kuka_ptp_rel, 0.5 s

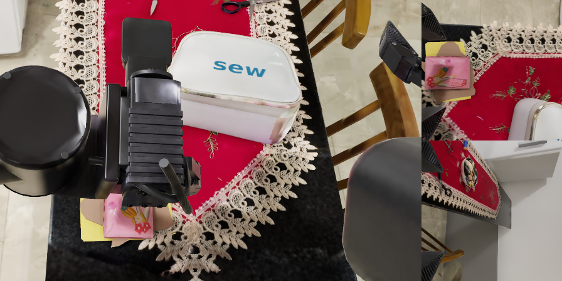R joints 2 -7 -11 -158 -17 74 4, 485 -232 197, 96 12 -23, 12 -99 -1, 103. L joints -87 64 -93 -146 152 9 85, 310 139 69, 27 -1 -96, -5 -100 0, 92. Camera 1 196 697, 50 -22 -84, -12 -98 18

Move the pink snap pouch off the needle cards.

R: PTP_REL {A1 0.35, A2 -2.30, A3 -1.36, A4 0.58, A5 -6.65, A6 -0.96, A7 -4.82}
L: PTP_REL {A1 4.46, A2 -1.54, A3 -4.59, A4 4.30, A5 -9.08, A6 0.27, A7 -4.44}
L: GRIP(78.3)
